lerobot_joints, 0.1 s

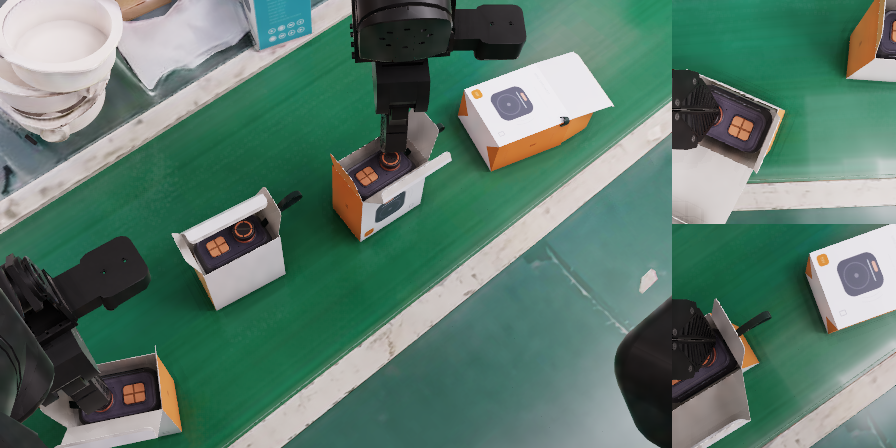R joints 69 -165 -59 -70 83 -75 -13, 494 -131 115, 3 -3 -100, -81 58 -4, 0. L joints 38 150 8 -99 59 9 -44, 454 313 115, 0 -1 -100, -100 8 0, 0. Camera 120 254 954, 35 -28 -89, -62 -78 0
{"right_j1.pos": 68.7, "right_j2.pos": -165.4, "right_j3.pos": -59.0, "right_j4.pos": -70.4, "right_j5.pos": 82.6, "right_j6.pos": -75.2, "right_j7.pos": -13.1, "right_grip.pos": 0, "left_j1.pos": 38.4, "left_j2.pos": 149.8, "left_j3.pos": 8.0, "left_j4.pos": -99.4, "left_j5.pos": 58.8, "left_j6.pos": 8.9, "left_j7.pos": -44.3, "left_grip.pos": 0}

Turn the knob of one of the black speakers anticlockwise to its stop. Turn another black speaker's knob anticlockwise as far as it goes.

{"right_j1.pos": 64.8, "right_j2.pos": -163.5, "right_j3.pos": -54.1, "right_j4.pos": -82.3, "right_j5.pos": 101.6, "right_j6.pos": -63.5, "right_j7.pos": -32.6, "right_grip.pos": 0, "left_j1.pos": 38.5, "left_j2.pos": 149.8, "left_j3.pos": 11.5, "left_j4.pos": -100.9, "left_j5.pos": 74.0, "left_j6.pos": 25.6, "left_j7.pos": -39.6, "left_grip.pos": 0}
